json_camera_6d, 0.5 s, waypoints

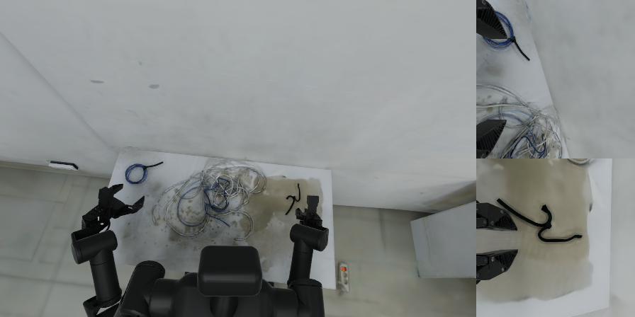R 329 267 1323, 1 -10 100, 100 6 -1, 30. L -446 137 1144, 36 -43 83, 88 45 -15, 108. Camera 1363, 2 -41 -91
{"right": {"position": [0.329, 0.267, 1.323], "rotation": [0.056, -0.994, -0.097, 0.998, 0.057, -0.009], "gripper": 0.030}, "left": {"position": [-0.446, 0.137, 1.144], "rotation": [0.309, -0.786, -0.536, 0.881, 0.448, -0.149], "gripper": 0.108}}

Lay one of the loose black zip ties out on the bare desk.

{"right": {"position": [0.333, 0.177, 1.368], "rotation": [0.076, -0.993, -0.092, 0.997, 0.079, -0.021], "gripper": 0.028}, "left": {"position": [-0.446, 0.137, 1.144], "rotation": [0.309, -0.786, -0.536, 0.881, 0.448, -0.149], "gripper": 0.108}}
